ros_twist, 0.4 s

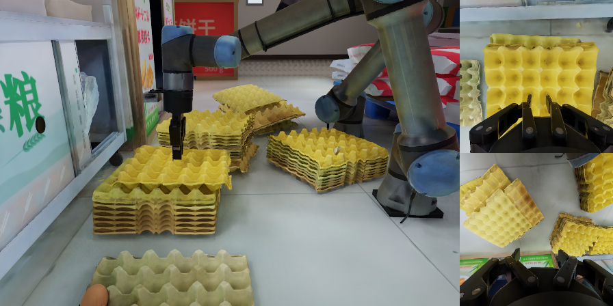R 372 -357 423, 48 2 -88, 0 100 2, 88. L 636 327 157, 5 4 -100, 7 -100 -4, 36. Camera 443 1166 453, 6 -94 -33, -100 -6 0

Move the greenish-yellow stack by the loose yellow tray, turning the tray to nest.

right_twist: {linear: {x: 0.000, y: 0.000, z: 0.000}, angular: {x: 0.00, y: 0.00, z: 0.00}}
right_gripper: {position: 0.088}
left_twist: {linear: {x: 0.001, y: 0.001, z: -0.071}, angular: {x: 0.00, y: 0.00, z: 0.00}}
left_gripper: {position: 0.036}
